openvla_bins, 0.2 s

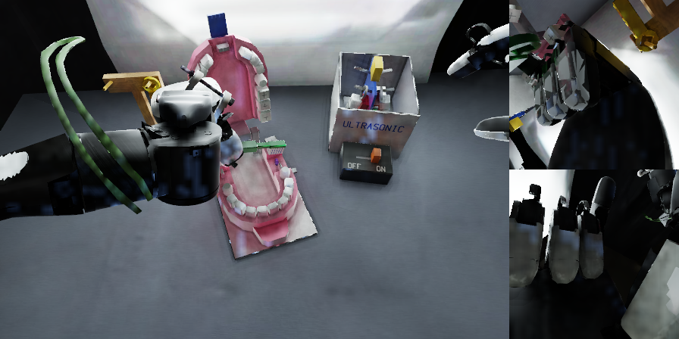R 247 -82 354, -85 41 33, 47 88 11, 54, tips 37 112 71, 39 34 79, 25 72 4, 39 72 -9, 54 69 -26. L -44 -32 506, 66 22 72, -36 -75 56, 14, tips 32 -89 67, 31 -50 67, 17 -69 6, 32 -69 -7, 46 -70 -20. Camera 485, -5 -59 -81

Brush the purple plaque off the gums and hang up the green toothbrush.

128 128 128 128 128 128 150 128 128 128 128 128 128 128 128 128 128 128 128 128 128 128 120 130 129 128 129 122 0 128 128 128 128 128 128 128 128 128 128 128 128 128 128 128
